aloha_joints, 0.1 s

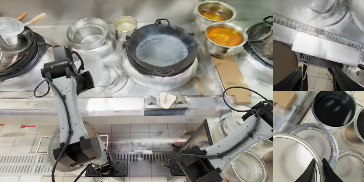R joints -61 62 73 -69 1 -3, 119 -432 256, 24 -48 -84, -86 -51 5, 10. L joints 18 84 104 -88 10 -4, 290 271 301, 41 -6 -91, 30 -94 19, 44. Camera -111 40 859, 56 2 -83, -1 -100 -3
[0.310, 1.472, 1.821, -1.531, 0.174, -0.072, 0.44, -1.067, 1.076, 1.278, -1.206, 0.019, -0.056, 0.11]

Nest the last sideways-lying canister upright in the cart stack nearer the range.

[0.310, 1.472, 1.821, -1.531, 0.174, -0.072, 0.45, -1.146, 1.139, 1.291, -1.198, -0.052, -0.076, 0.00]
